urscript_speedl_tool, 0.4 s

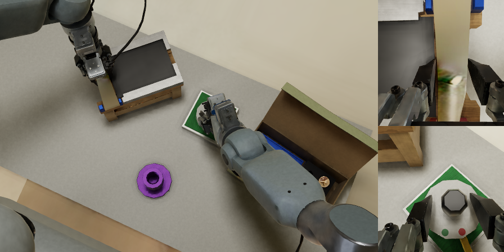R 57 1276 364, -22 81 54, 93 1 36, 46. L -229 1227 431, 11 95 -29, -94 1 -34, 37. Camera 1380, 0 97 24, 100 0 0

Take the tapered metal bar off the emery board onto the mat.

speedl(in_tool([0.136, -0.016, -0.089, 0.00, -0.01, 0.02]), a=5) # right
rq_move(178) # right
speedl(in_tool([0.059, 0.000, 0.001, 0.00, 0.00, 0.01]), a=5) # left
rq_move(255) # left
